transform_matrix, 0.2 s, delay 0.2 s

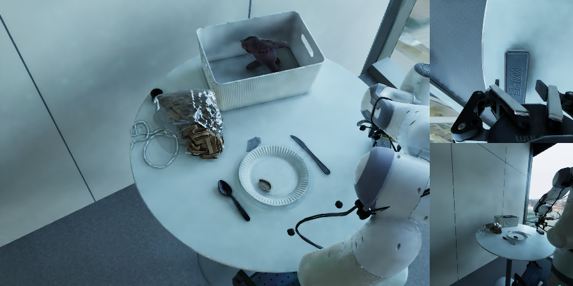R 249 -426 54, -1 0 -100, 75 67 -1, 72. Camera -97 450 1206, 47 -31 -83, -55 -84 0
matrix: -0.667 0.745 -0.008 0.249 0.745 0.667 -0.002 -0.426 0.004 -0.007 -1.000 0.054; gripper: 0.072

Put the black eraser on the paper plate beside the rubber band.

matrix: -0.665 0.747 -0.004 0.251 0.747 0.665 -0.002 -0.425 0.001 -0.005 -1.000 0.054
